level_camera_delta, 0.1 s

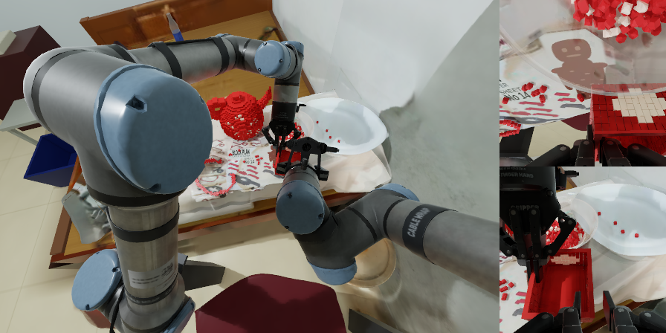R 85 544 285, 17 75 64, 97 0 -25, 27. L 19 585 357, -16 76 -63, 97 0 -24, 7. Camera 654, -12 88 47, 99 14 0

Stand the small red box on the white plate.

R501505503501500500501 L500500500500500500494
